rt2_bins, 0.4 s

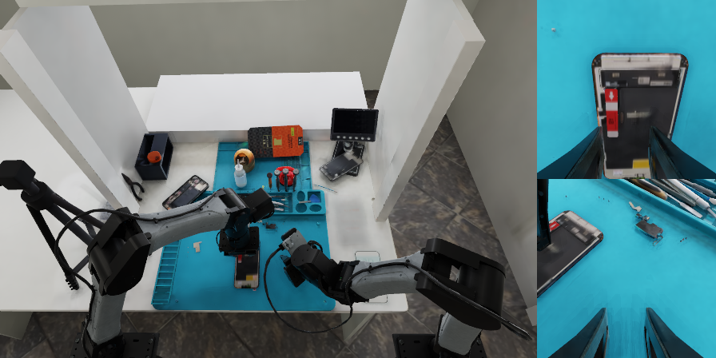R 234 -37 31, 59 50 -63, 65 -76 1, 29. L 240 88 35, -3 -2 -100, 2 -100 2, 36. Camera -117 -12 907, 57 3 -82, 1 -100 -3

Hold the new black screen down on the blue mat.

0 108 158 127 127 127 155 216 135 131 126 128 125 128 192
